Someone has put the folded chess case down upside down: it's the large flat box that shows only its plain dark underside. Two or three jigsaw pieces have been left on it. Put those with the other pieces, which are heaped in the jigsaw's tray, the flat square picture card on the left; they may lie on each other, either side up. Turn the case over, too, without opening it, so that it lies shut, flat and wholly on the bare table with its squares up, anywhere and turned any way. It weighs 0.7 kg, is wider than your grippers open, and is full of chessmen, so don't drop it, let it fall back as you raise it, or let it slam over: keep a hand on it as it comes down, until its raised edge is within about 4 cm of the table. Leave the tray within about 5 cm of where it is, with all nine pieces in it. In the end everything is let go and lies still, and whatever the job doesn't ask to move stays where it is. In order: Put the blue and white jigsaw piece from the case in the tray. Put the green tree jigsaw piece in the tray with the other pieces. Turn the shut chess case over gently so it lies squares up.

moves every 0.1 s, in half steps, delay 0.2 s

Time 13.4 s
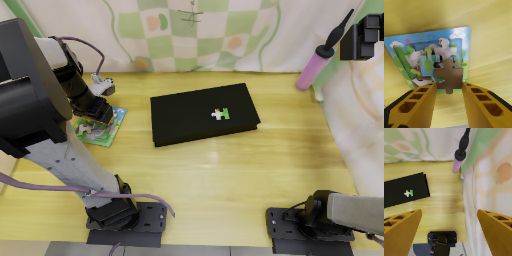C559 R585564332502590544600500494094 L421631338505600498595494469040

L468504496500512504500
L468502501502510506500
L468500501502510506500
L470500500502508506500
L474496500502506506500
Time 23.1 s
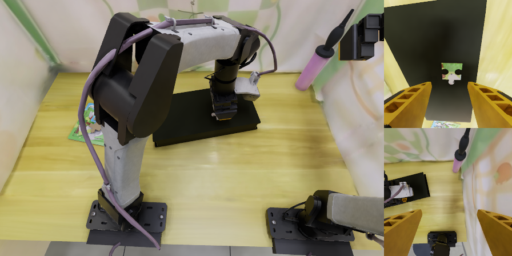C559 R585564332502590544600500494094 L519621344504600502511502401061

hold
L497506497
L491510495496502502500
L488514492
L485520491495502504500
L485520489493502505500
L485526489493502505500
L485530489492502508500
L485532489492502508500
L485534489492502508500
L485532489492502506500
L485530489492502506500
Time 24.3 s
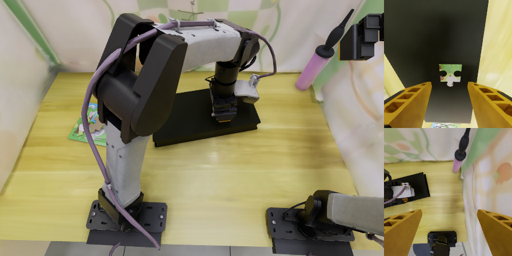C559 R585564332502590544600500494094 L519624344502600500511500401061

L485532489492502508500
L485532489492500508500
L485532489492500508500
L485532489492500506500
L484532487492500506500
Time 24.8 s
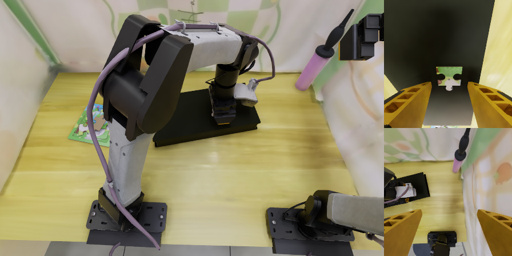C559 R585564332502590544600500494094 L518627343499600497510497401061

L484530487492500506500
L484530487492500508500
L484534487490500508500
L500500500500500500500
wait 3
L499508498498500501500
L497514497497500503500
L496514495
L497514497497500503495
L497514497497500503495
L496514495496500502490
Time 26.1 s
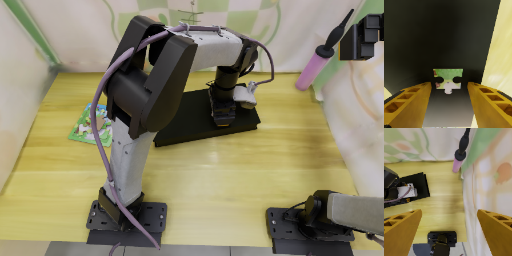C559 R585564332502590544600500494094 L518629343498600497510497401059

L497514493494500502490
L497514493494500502490
L497514493494500500490
L499514492496500500490
L499514492494500500490
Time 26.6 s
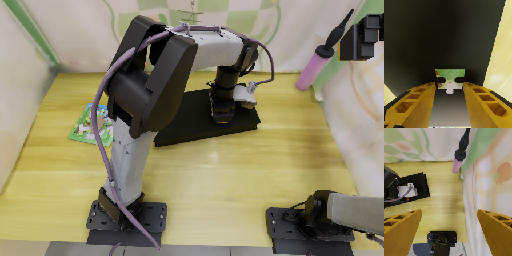C559 R585564332502590544600500494094 L518629344497600497510498401042

L496514491494500500490
L498514490494500500495
L498514490494500500495
L498514490494500500495
L498514490494500500505
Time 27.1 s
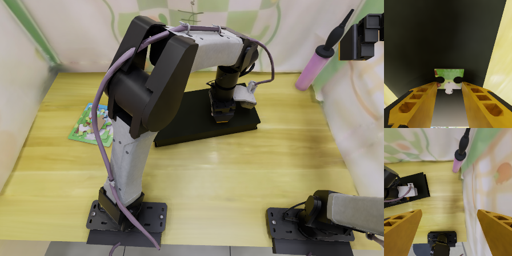C559 R585564332502590544600500494094 L518629344497600497510498401040

L498514490494500500500
L498514490
L498514490
L496514491
L498514490
L498514490
L502478495501500493500
L506442500510500487500
L508402503519500479500
L511364506529500470500
L482372503524490475500
L450404495515482483500
L422446490503474492500
L404462493498468496500
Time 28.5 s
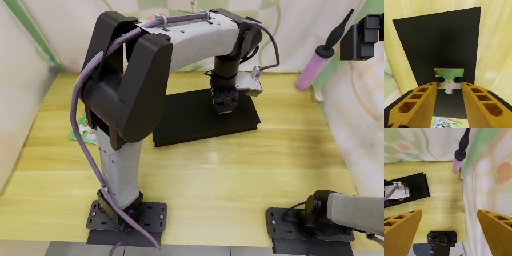C559 R585564332502590544600500494094 L518613344508599508512507401040

L403460497500464496500
L406460498504464494500
L407466496504464494500
L406472494504466494500
L406482494502466495500
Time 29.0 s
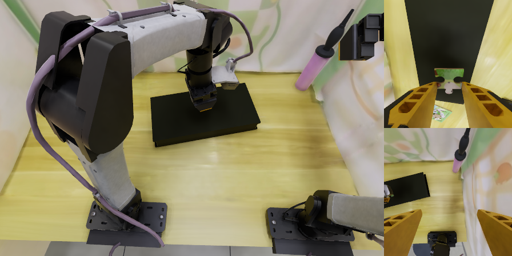C559 R585564332502590544600500494094 L497611343505600505534503406040

L406490494502466495500
L409494495502466495500
L412498498505466496500
L414498502507466495500
L413498500507468495500
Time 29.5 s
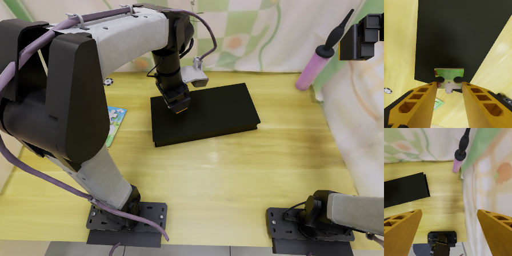C559 R585564332502590544600500494094 L480614342503600501552499415040

L413498500507468495500
L413498500507468497500
L415498499507470497500
L415500499506470498500
L412500498506470498500
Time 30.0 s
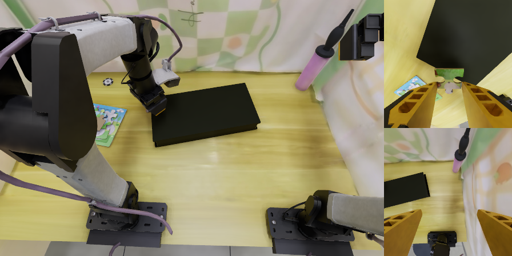C559 R585564332502590544600500494094 L462618342503600499571497429040

L413504500506472500500
L414510497504472500500
L414516497502472499500
L413520495498472501500
L415526495497472499500
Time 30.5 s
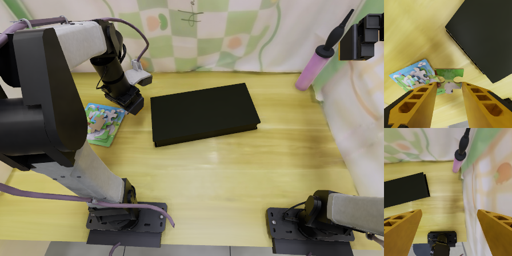C559 R585564332502590544600500494094 L443621342504600500586497449040

L415526499500472500500
L420522501501474502500
L442512503503482501500
L448506507503486503500
L451504512506486504500
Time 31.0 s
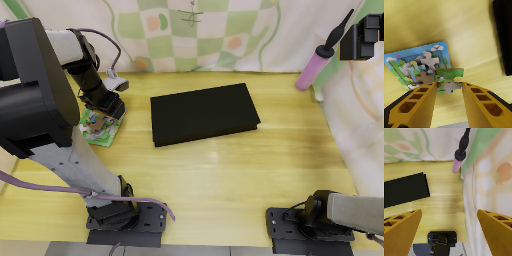C559 R585564332502590544600500494094 L430629340506600495593493465040

L449504513507486506500
L453500513507486506500
L458496513507488506500
L461494514507488506500
L463492511507490506500
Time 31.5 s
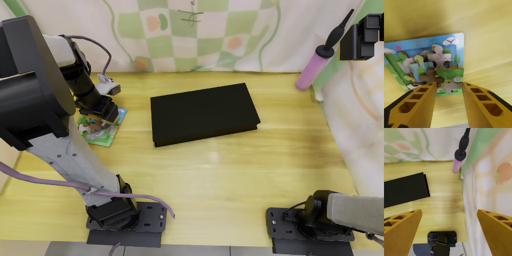C559 R585564332502590544600500494094 L424632340507600494595492471040

L463492511508490508500
L464492513508488508500
L463492511508488508500
L468490511507490506500
L472486512508492508500
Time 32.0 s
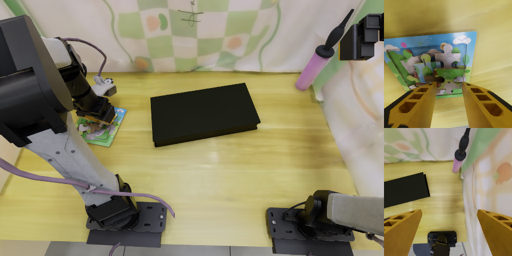C559 R585564332502590544600500494094 L421634340507600494596492474040

L477484512508494508500
L479484511508494508500
L479484511508496508500
L478484509508496508500
L478484509507496506500
L478484509507496506500
L478484509507496506500
L478484509507496506500
L479484511507496506500
L484486509507496506500
L490488507504498505500
